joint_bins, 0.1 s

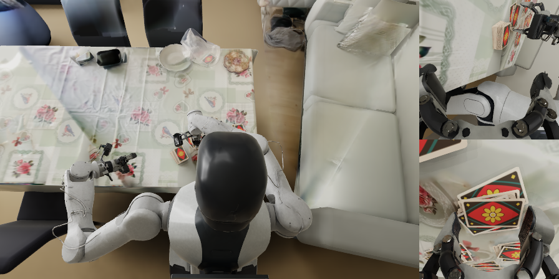R joints -7 -104 -13 -44 -20 -42 65, 425 116 18, -2 9 -100, 96 27 0, 88. L joints 128 -37 -127 -94 -32 -5 -76, 270 424 115, 39 -72 -58, 28 -50 82, 120. Camera -16 34 1228, 35 0 -94, 1 -100 0

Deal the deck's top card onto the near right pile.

131 127 130 124 132 128 133 185 128 128 128 128 128 128 128 255
